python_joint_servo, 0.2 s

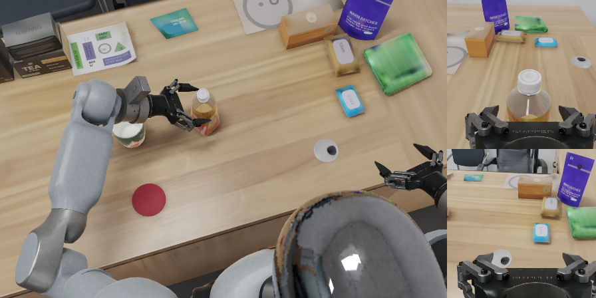R joints -121 74 70 134 20 -32 -37, 298 -343 185, 78 21 -59, 24 -97 -2, 102. L joints 38 -55 2 -75 -11 15 66, 533 60 119, 14 -80 -58, -99 -17 0, 91. Camera -23 119 1288, 34 -7 -94, -19 -98 0
right.servo_j([-2.105, 1.285, 1.224, 2.336, 0.346, -0.564, -0.640])
right.gripper.move(0.102)
left.servo_j([0.657, -0.954, 0.039, -1.311, -0.189, 0.268, 1.160])
left.gripper.move(0.091)

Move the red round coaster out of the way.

left.servo_j([0.667, -0.889, 0.003, -1.353, -0.225, 0.276, 1.197])
